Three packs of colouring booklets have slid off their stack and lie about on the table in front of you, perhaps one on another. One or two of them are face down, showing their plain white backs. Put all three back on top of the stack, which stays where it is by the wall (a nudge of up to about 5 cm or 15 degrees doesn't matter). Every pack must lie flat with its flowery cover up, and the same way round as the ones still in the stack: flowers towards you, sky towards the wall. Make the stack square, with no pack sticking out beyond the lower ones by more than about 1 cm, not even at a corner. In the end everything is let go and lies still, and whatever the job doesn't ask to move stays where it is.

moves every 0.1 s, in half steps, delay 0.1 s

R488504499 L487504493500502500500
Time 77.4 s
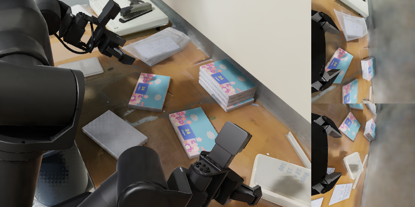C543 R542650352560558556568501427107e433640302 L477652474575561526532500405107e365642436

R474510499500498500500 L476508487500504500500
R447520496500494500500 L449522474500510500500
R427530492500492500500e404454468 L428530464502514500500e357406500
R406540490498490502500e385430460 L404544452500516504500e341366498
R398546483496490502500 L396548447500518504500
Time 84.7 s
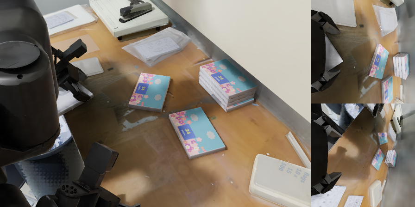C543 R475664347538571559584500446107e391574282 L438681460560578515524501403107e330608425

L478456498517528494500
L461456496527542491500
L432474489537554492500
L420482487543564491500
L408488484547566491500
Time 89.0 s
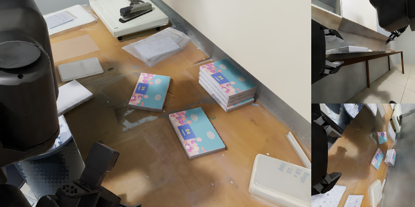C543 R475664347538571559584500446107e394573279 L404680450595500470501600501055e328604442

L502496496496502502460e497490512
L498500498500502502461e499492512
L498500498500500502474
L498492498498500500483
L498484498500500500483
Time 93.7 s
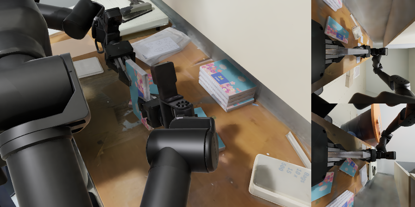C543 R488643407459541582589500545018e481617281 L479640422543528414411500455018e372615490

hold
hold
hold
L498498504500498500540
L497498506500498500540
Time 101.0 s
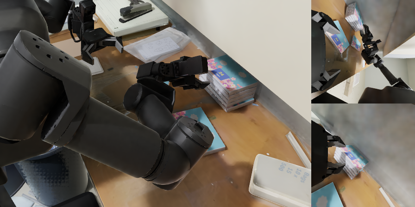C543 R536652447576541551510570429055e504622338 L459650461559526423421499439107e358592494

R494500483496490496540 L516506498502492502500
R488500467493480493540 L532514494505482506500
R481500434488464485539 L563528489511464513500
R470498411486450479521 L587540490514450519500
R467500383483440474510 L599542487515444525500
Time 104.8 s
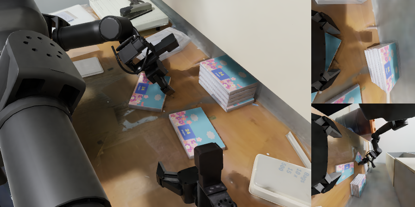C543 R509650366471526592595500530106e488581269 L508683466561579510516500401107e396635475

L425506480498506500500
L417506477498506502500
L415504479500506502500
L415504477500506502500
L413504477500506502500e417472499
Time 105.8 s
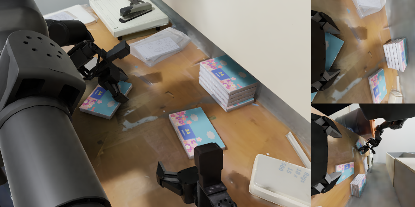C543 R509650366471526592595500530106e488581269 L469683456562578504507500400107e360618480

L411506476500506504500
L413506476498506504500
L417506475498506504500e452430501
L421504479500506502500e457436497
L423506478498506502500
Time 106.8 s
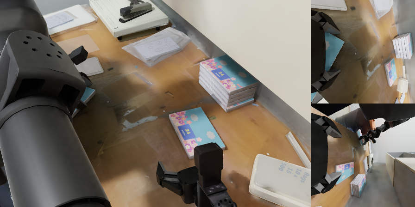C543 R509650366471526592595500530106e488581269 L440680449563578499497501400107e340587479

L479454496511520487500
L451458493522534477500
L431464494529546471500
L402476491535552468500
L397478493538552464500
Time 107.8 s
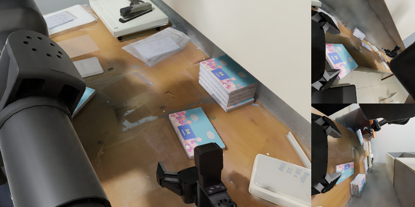C543 R509650366471526592595500530106e488581269 L407662445590530469458573447107e330572468

L468548502546534465500e492564483
L494562503543528469500
L504572502540524475500
L508556499528516483500
L506536499519510488500
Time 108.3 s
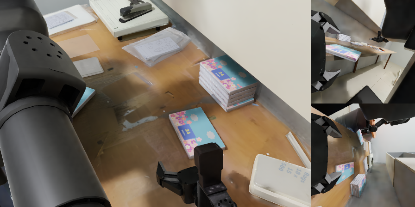C543 R509650366471526592595500530106e488581269 L403677444587521455471595489107e330585466

L504518500509504493500
L502506502
hold
hold
hold
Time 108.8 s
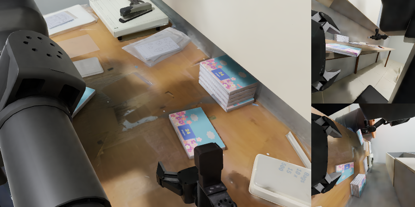C543 R509650366471526592595500530106e488581269 L403679444587521454473596491107e330590465

L515502490506502481460
L532504480512504460460
L536504480512502460460
L530504485509500469460
L517504492504500483460
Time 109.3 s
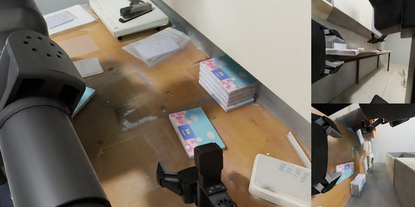C543 R509650366471526592595500530106e488581269 L408679441589502453498600499054e331597461

L508502497502500496460
L502500500500500500461
L500500500500500500475
L500492500500500500483
L500482500500500500483
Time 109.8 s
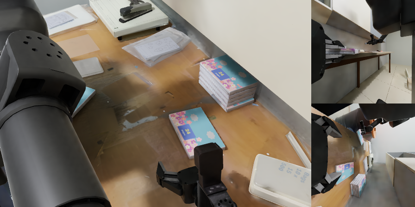C543 R509650366471526592595500530106e488581269 L409679440589500454499600500018e331599460

L504460502500500500483
L508444503
L532438502500494500490
L555440502500490500490
L585450501500484498490e496490498
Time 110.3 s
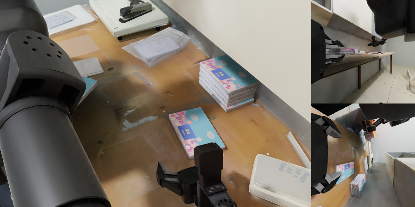C543 R509650366471526592595500530106e488581269 L418666441591501459498600500018e329594459

L609462500500478500490e501514492
L624470494500476498490
L630472496500474496490
L632474495500474496490
L634472495500474496490
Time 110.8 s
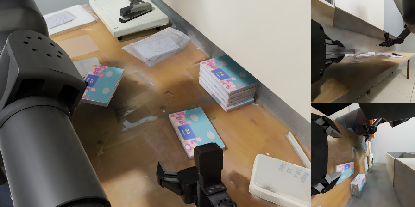C543 R509650366471526592595500530106e488581269 L446662441598504478496600501018e331603453

L634472495498474496490
L636470495498474496490
L636470495500474496490
L636468495500472496490e580602441
L636468495500472496490e596596443
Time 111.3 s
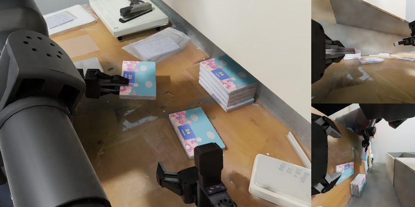C543 R509650366471526592595500530106e488581269 L479658441600505504495600500018e345626437

L634470493498476496490
L634472493498476496490
L634472495500474496490
L634474493498474498490e644554474
L634474495498474498490e650540489
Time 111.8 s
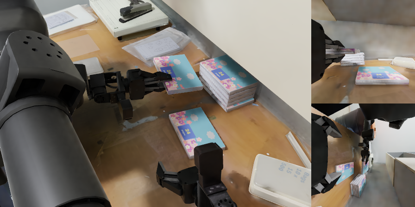C543 R509650366471526592595500530106e488581269 L512654441596506528494600498018e374644424

L626478496502482498490
L619486499500486498490
L594500516502490498490e615504554
L582506515e594496552
L558512518
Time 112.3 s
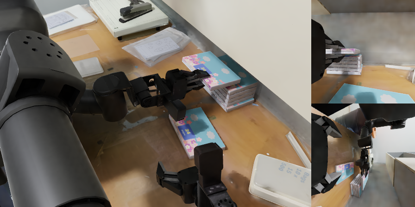C543 R509650366471526592595500530106e488581269 L539654443592505540495600497018e403649428

L540514516
L523512509
L513506507e524494536
L506500501e518496532
L504498498
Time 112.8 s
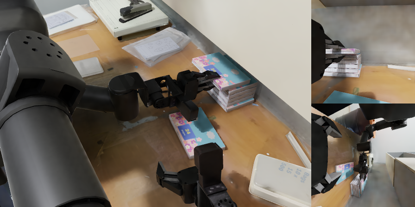C543 R509650366471526592595500530106e488581269 L544656446592505540496600498018e411648433

hold
hold
hold
L502498500500498500539
L502498500500498500539
L500500500500500500533
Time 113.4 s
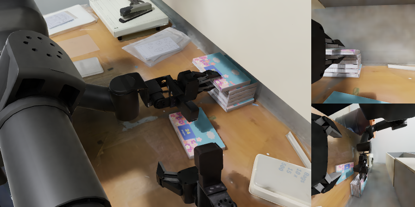C543 R509650366471526592595500530106e488581269 L545656445591504540496600498042e412647435

L498502500500500500513
hold
hold
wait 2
L489500495
L481500492
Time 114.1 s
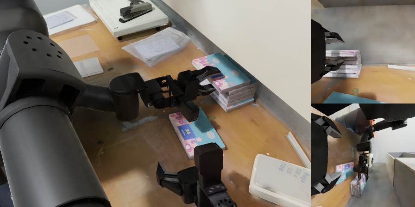C543 R509650366471526592595500530106e488581269 L544656445591504540496600498055e411648436

L463498490500498502500e479502527
L451496491498498504500e472502535
L460480504
L468470524500498502500
L488472540
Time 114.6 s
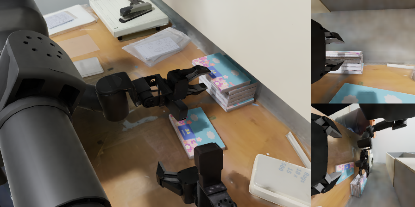C543 R509650366471526592595500530106e488581269 L534652447591507542493600497055e407648442

L506476540e513490549
L526484535e531488545
L539486524
L542494515
L540496516
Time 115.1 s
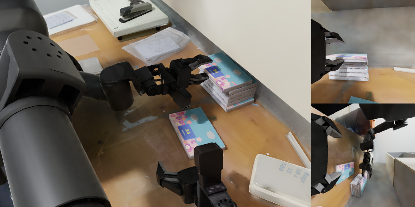C543 R509650366471526592595500530106e488581269 L540650453590507542493600497055e410646448

L532496513e534488516
L521496510e528488521
L504494502498500498500
L489496495492500499500
L472496487467502496500
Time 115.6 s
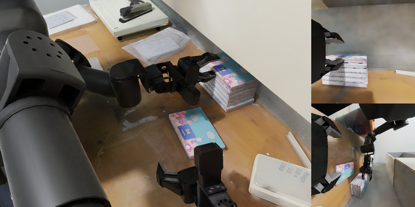C543 R509650366471526592595500530106e488581269 L544649454591508542494600494055e413645449

L462496486445502494500
L458488485429504492500e451510497
L460488484418504489500e449508494
L469484495441502491500
L480490498461500494500
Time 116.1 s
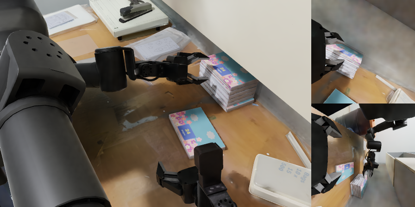C543 R509650366471526592595500530106e488581269 L535648449593523529499580440055e404647448

L490496499480500498500
L496498500494500499500e497500506
Le501498510
hold
hold
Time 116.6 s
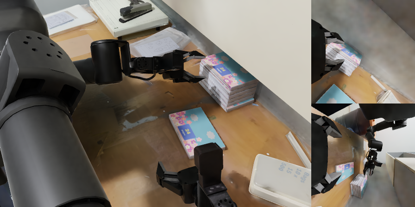C543 R509650366471526592595500530106e488581269 L533648449593525527500574433055e401647447

hold
hold
hold
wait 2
L502508486490500503540
L505516471479500506540
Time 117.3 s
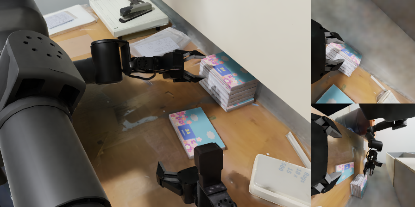C543 R509650366471526592595500530106e488581269 L533649449593526526499573431066e403648445

L509532439459500513540
L511548418444500518521e533502454
L514558392437504527510e551496454
L517554385437508533500
L519552377444512540500
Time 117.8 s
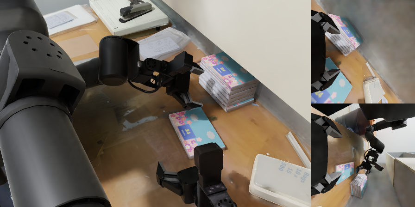C543 R509650366471526592595500530106e488581269 L536663421582557499483524404107e416645438

L515552386457516547500
L517536403478524541500
L514536410488528540500e615436560
L514524444499522526500
L511516477506516513500
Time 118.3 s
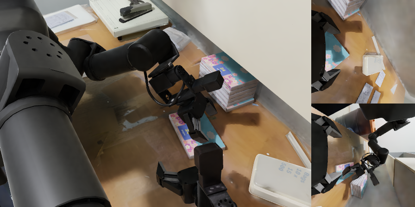C543 R509650366471526592595500530106e488581269 L538673400559577476463499407107e435638443

L504508485505510506500
L501500494
hold
hold
hold
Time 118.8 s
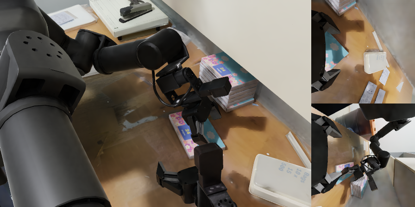C543 R509650366471526592595500530106e488581269 L539674398556579475459500409107e441633446

hold
L509506493
L517510490
L525522491
L529534489
L513540494
L500538502
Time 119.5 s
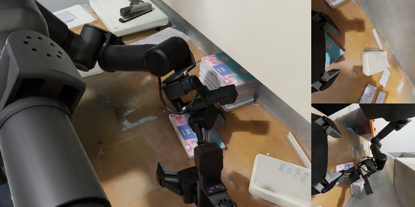C543 R509650366471526592595500530106e488581269 L543680395556579474458500409107e443631448

L477528509e485504528
L455520515500502502500e472508541
L442508521500506500500
L429504514500506500500
L417506513500508502500
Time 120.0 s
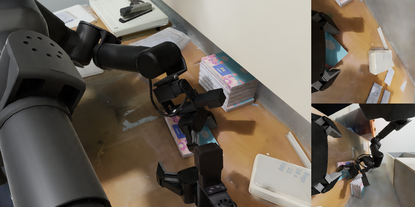C543 R509650366471526592595500530106e488581269 L531683398555579472455500411107e435633456

L415506512500508502500
L415504515500506502500
L415504513498508502500
L417504515500508500500e439500549
L417504517500508500500
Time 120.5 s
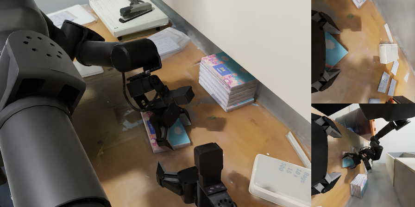C543 R509650366471526592595500530106e488581269 L512683402553579469450500413107e421636466

L415504513500508500500
L417502511500506500500
L415502510498508502500
L417502511498508502500
L417502513500508500500
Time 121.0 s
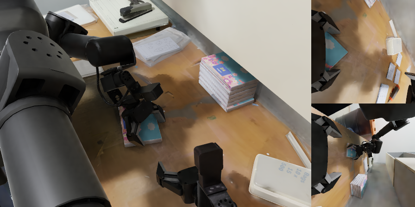C543 R509650366471526592595500530106e488581269 L491683405551579466444500417107e405633477

L415502512500508500500
L415504513500508502500
L415504513500508502500
L415504513500508502500e429464530
L413504512500508502500e429458528
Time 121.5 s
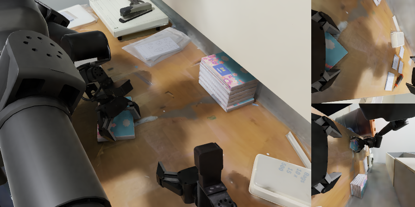C543 R509650366471526592595500530106e488581269 L471683409549579462438501421107e389624486

L413504512498506502500
L415502513498506502500
L419502513500508502500
L421502511500508502500
L427502510500506502500
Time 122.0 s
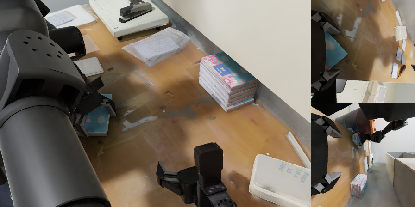C543 R509650366471526592595500530106e488581269 L452683413547579459434501425107e375611493

L429504510500506502500
L434504507498506502500
L436504507498506502500
L451500508
L464494504
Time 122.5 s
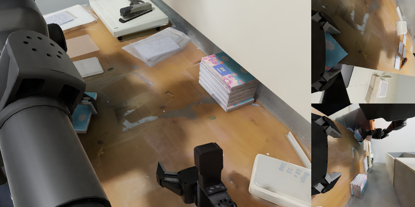C543 R509650366471526592595500530106e488581269 L437683415544579457430500428107e367598497

L484476500498498502500
L492464497496494500500
L489456505484478500500
L477456511474464503500
L455470525464450506500
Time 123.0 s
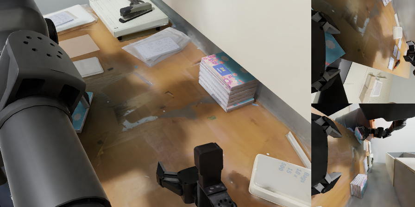C543 R509650366471526592595500530106e488581269 L434674416551574456442491419107e365587498

L443476529456440507500
L430486536451436510500
L427484534447436508500
L425486532446440506500
L427484530444442502500
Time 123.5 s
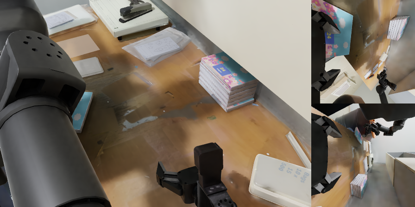C543 R509650366471526592595500530106e488581269 L421665424575554462492449414107e360580497

L432490526441444498500
L436496525441446496500
L452520517445454494500
L465542510449460490500
L486556502456466487500
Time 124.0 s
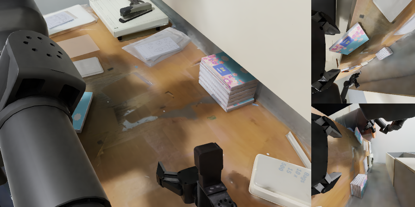C543 R509650366471526592595500530106e488581269 L409668431592533477520413454107e354594490

L498566498462470486500
L508550497475480489500e484546462
L510532501485488492500e487524473
L500518502494494497500
L502506500
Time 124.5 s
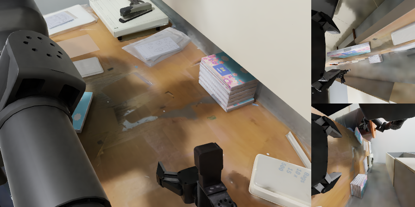C543 R509650366471526592595500530106e488581269 L409679431597521487518404477107e350606482

hold
hold
hold
L517502494484500486460
L535502490467498474460
L542504495469496475460
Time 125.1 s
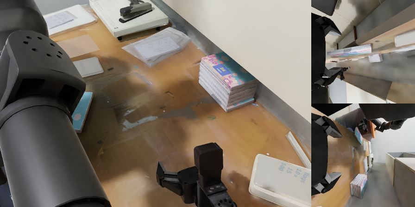C543 R509650366471526592595500530106e488581269 L412679429598511485509401490079e351608481

L536504498477496478460
L520502500489498489460
L508502501498500496460
L502500502500500500461
L502500502500500500474
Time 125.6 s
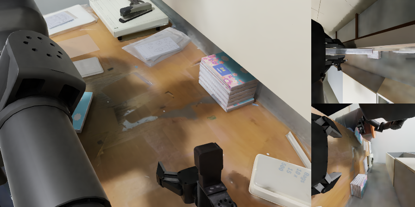C543 R509650366471526592595500530106e488581269 L416680429599501486501400500018e352612480

L502490502500500500483
L502482502500500500483
L506460501500500498483
L508442501
L535436506500496500490
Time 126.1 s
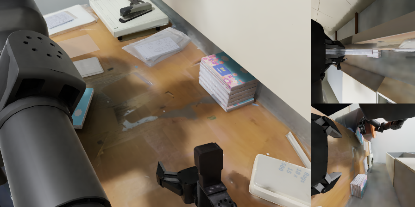C543 R509650366471526592595500530106e488581269 L418672429599500486500400500018e353609482

L559436509500492502490
L594444512500488498490
L616458513500484498490
L633462515500482496490e506538481
L636464515500482496490e509550473
